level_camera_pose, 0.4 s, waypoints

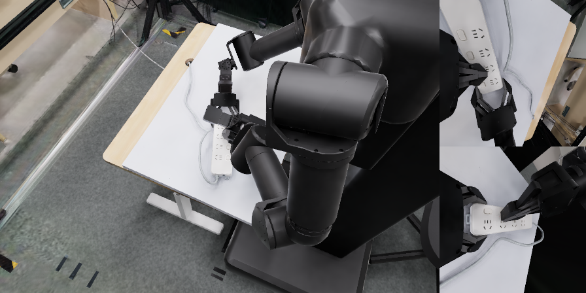R 10 959 649, -3 70 -71, -100 0 4, 71. L 19 926 596, -31 85 43, 33 -33 89, 0. Camera 976, -1 86 51, 100 1 0
R502740412497570429400500504071 L505731399469585543533467589000

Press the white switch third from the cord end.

R502740412497570429400500504058 L506731397470586541533469589000
